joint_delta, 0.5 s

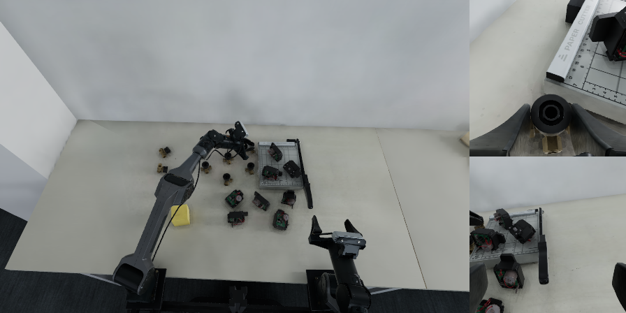R joints -4 1 1 14 19 -6, 179 -293 150, 96 0 -28, -4 -99 -13, 99. L joints -21 159 -138 -55 45 77, 566 -41 11, 33 -72 -61, -91 -42 0, 30. Camera -94 -2 937, 54 2 -84, 4 -100 0

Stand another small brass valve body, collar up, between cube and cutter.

L500505503492495510515
